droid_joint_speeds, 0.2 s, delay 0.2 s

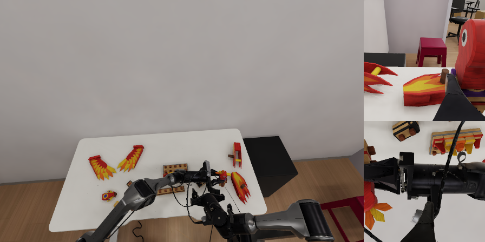R joints 81 60 -20 -65 52 -59, 185 -158 259, 73 17 -66, -8 98 16, 74. L joints -51 154 -107 60 -50 -43, 272 -284 160, -8 -98 -16, -100 7 6, 31. Camera -61 -56 1073, 63 -4 -77, -8 -100 -1

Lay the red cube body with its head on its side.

[0.01, -0.01, 0.01, -0.01, 0.00, -0.02, 0.26, 0.10, -0.31, 0.11, 0.26, 0.03, -0.61, 1.00]
